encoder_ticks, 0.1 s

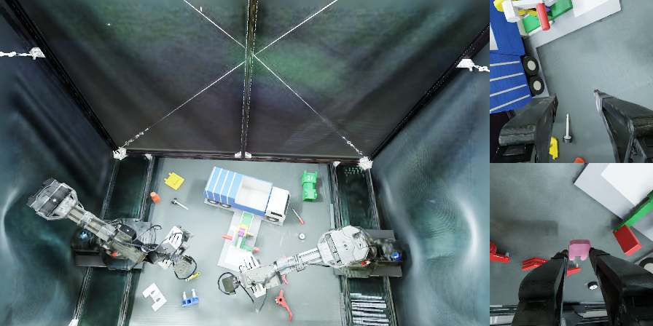R joints 17 26 -2 -9 81 -3, -89 -76 75, 23 -20 -95, 91 40 13, 20. L joints -27 -27 50 41 53 -15, -5 190 161, 32 -52 -79, -73 40 -55, 40. Camera -218 11 1257, 44 -2 -90, 3 -100 3
2238,2341,2020,1944,2969,2020,20,1740,1745,2620,2513,2646,1880,40

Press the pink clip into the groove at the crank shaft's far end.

2238,2258,2112,1894,2866,2084,13,1740,1745,2620,2513,2646,1880,41
